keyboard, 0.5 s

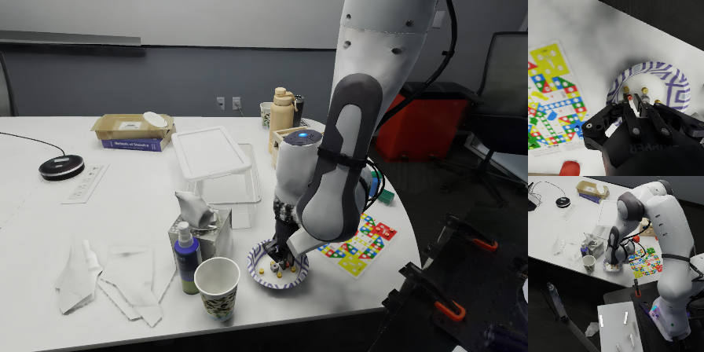R 78 571 469, 0 100 0, -87 0 -49, 19. Camera 590, 2 56 83, 100 -4 0

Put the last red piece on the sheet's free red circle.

> x19
